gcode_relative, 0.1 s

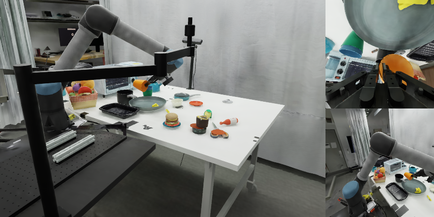R 622 -92 150, -3 80 -61, -98 -13 -13, 8. Camera -576 -1071 524, 77 55 -33, 58 -81 0

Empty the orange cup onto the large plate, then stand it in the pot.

G91 G1 X-0.6 Y4.8 Z3.7 A-1.5 B-0.5 C1.0 S0.0
